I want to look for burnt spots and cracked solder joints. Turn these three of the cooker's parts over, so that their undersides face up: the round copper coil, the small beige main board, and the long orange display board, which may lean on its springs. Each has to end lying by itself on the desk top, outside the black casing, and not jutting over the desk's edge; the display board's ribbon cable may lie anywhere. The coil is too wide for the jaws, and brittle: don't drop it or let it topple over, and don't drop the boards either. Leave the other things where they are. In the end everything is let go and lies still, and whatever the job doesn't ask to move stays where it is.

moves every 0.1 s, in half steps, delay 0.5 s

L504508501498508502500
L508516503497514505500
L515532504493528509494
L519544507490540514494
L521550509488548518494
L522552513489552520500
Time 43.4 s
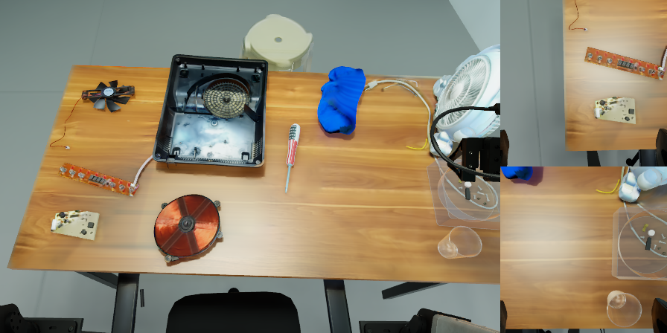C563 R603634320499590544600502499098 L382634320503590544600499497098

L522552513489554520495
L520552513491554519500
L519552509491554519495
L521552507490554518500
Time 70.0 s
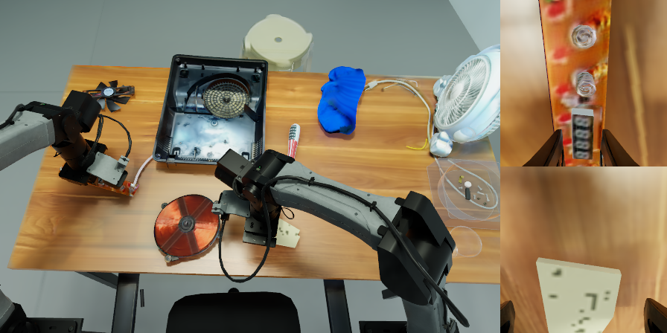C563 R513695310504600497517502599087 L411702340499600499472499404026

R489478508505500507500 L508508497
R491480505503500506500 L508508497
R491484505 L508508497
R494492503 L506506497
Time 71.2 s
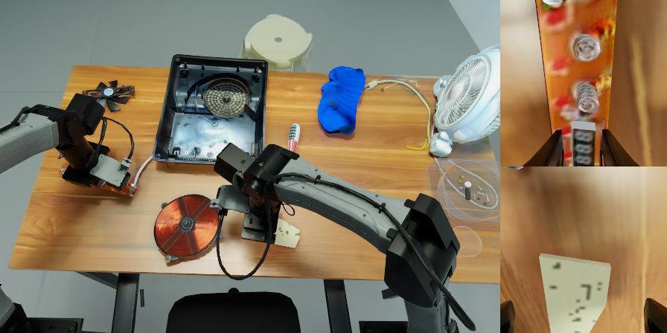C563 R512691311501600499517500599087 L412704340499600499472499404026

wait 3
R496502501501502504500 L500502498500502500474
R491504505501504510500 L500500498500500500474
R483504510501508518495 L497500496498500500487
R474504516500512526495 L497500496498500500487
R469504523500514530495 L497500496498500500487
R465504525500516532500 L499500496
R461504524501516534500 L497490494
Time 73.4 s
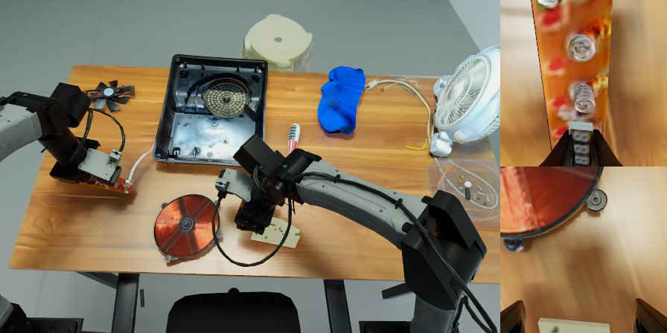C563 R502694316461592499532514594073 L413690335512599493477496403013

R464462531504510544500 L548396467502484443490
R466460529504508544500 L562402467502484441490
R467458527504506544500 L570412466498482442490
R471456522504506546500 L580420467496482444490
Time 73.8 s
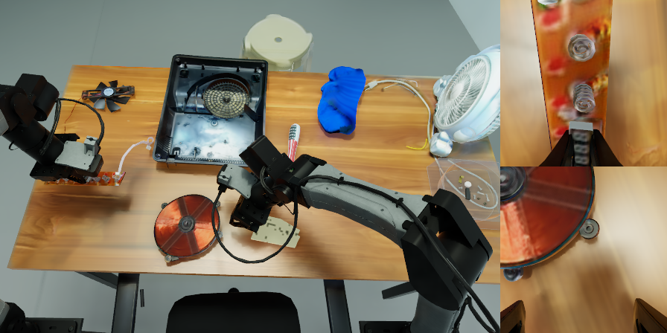C563 R498694318448586501535520592073 L414679329535593489486494401013

R474454520504504546500 L587424472498480444490
R476450517504502546500 L594428479500480445490
R478444517506502546500 L597428484503480447490
R482440515506500546500 L594432493505482451490
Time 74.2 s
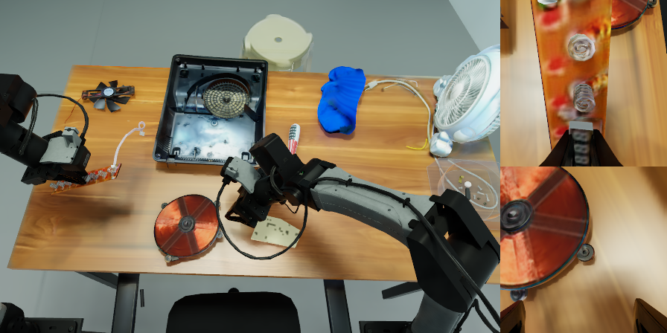C563 R495691321435576503535526590073 L421669323558581490492493401013

R486438512506498546500 L591434499505482453490
R489436508508496545500 L584436506508484456490
R493436505508496545500 L576438510508484458490
R498434498510494545500 L570436512511484460490
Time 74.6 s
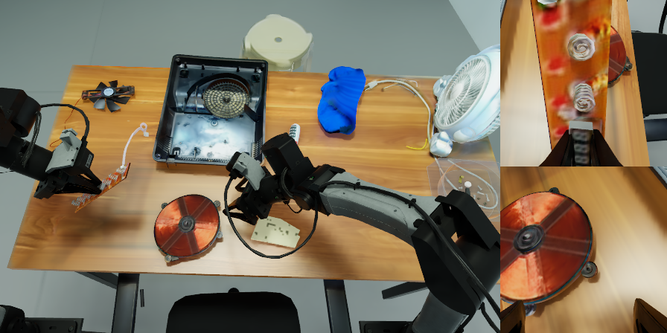C563 R494689322425565504533532589073 L431665317573568490498487401013

R501432496512492545500 L568436513511486462490
R505430491512490545500 L567434515513488464490
R508430487514488544500 L565432517515490466490
R512430482514488542500 L563432517515490466490
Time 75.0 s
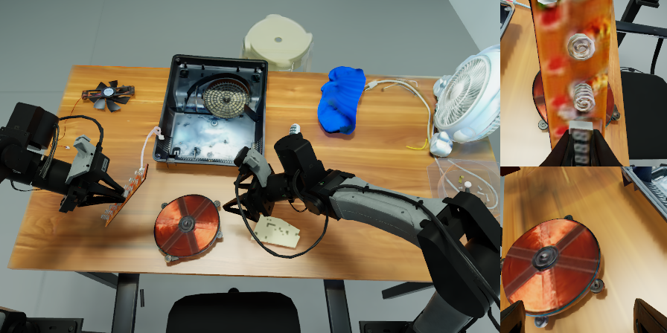C563 R494683322414552504527537589073 L444663313584554493503481402013

R515430478516486540500 L563430515517488465490
R516430471517486538500 L565428515517488465490
R520432469517484538500 L565426517519486465490
R521438465519484536500 L572424520521484463490
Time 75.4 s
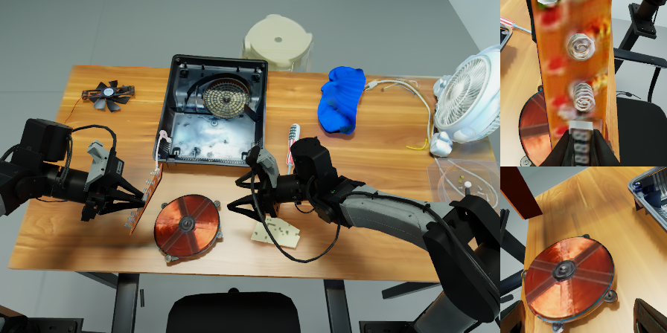C563 R496677320406534502517540590073 L455663310590543496508476403013

R523442462519484534500 L577426519521482461490
R520446459518484530500 L581428519518480459490
R518446453520482529500 L584426521516478457490
R499454464517488524500 L582420523518476455490
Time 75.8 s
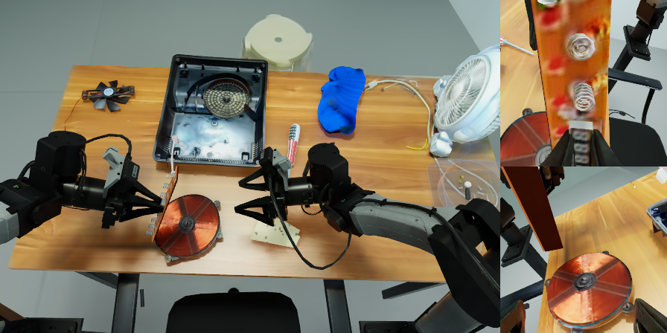C563 R499671316402520497505538592073 L465663308594533497507471404013

R482464474514492516500 L582414523518476453490
R480474487510496511500 L554412527518478459490
R466482491507498509500 L538412527519480463490
R457484498507502507500 L526412527519482465490
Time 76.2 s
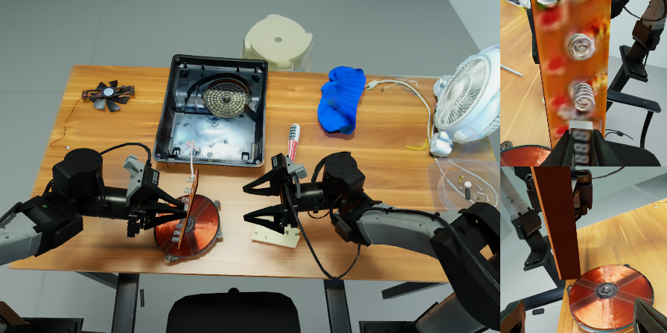C563 R502665310401508490493534594073 L477664305597524500508469405013

R460486504507504507500 L521420523518484469490
R459494510503506506500 L515428518519488475490
R463502513501508504500 L507428519519490477490
R463504513501508504500 L503428520519492479490
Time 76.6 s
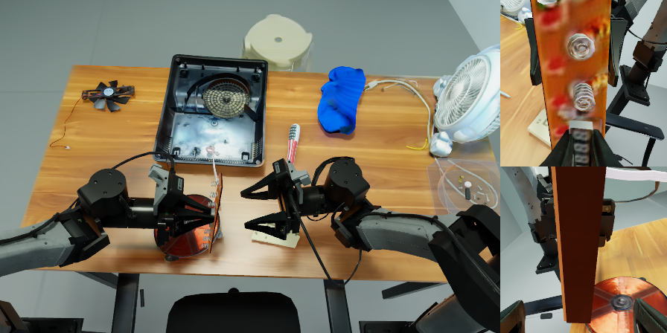C563 R501663306401504486487530594073 L487663305599515505510467406013

R465500511503506504500 L502432516517492479490
R469500512503506504500 L502432516517492479490
R472500514503506504500 L502436514516494482490
R474504514501506504500 L503444510514496484490
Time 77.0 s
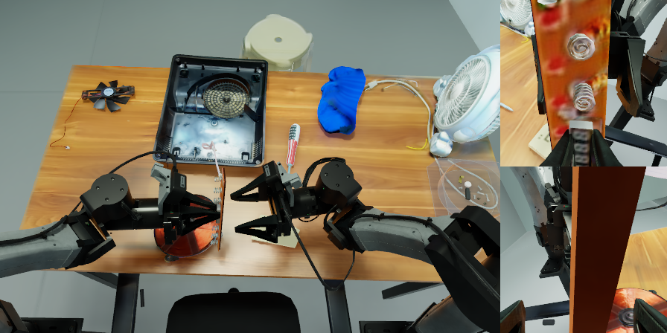C563 R496661305401502484485528595073 L489661306599511509512467406013

R475506512500506502500 L503454506512498488490
R475506512500506502500 L500468502509500493490
R479504511500506502500 L500484500
R484504512500506502500
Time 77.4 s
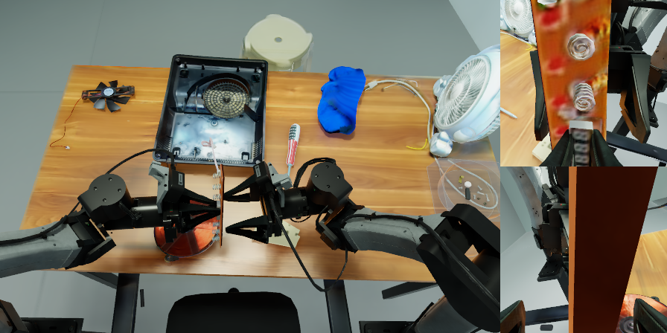C563 R492660304401502484485527595073 L490659307599507512514469406013

R488508512498506502500 L500506498
R490508512498506502500 L500506498
R490508512500506502500 L500506498
R489506510500506502500 L500506498
